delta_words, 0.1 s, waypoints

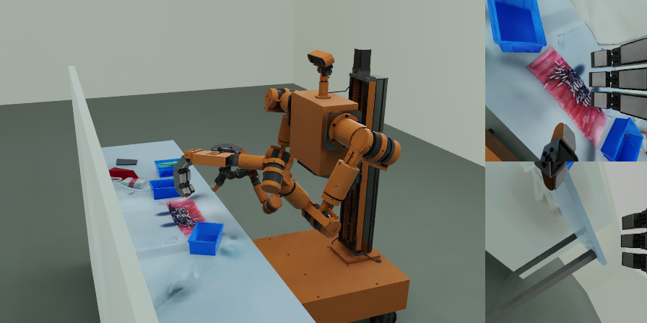R -101 930 2421, -86 37 -35, 37 -3 -93, 114, tips -129 -30 147, -226 -162 111, -204 -195 108, -175 -220 96. L -137 748 1751, 8 99 -9, -86 2 -51, 61, tips -134 56 132, -154 125 129, -129 152 128, -103 176 117. Base. Camera 858, 0 34 94, 100 0 0

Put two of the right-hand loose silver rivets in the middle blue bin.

R down 1 near 1 tipaway 0t500500500i501500501m501501501r500500500 L right 1 down 1 near 1 tipaway 0 close 1t500500500i499501500m499501500r500500500 B504497500
